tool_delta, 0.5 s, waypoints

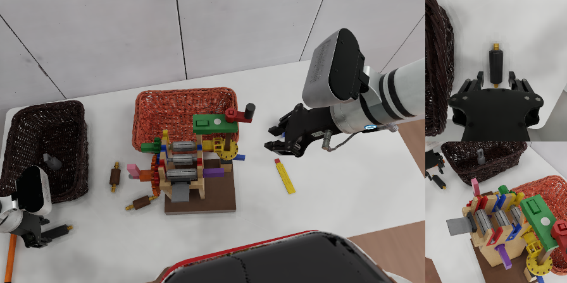R 111 452 235, -51 85 17, 31 0 95, 25. L -413 734 124, 1 100 0, 36 0 -93, 42. Camera 792, 0 89 45, 100 0 0

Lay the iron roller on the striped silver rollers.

R500500500500500500501 L503500540500500501499
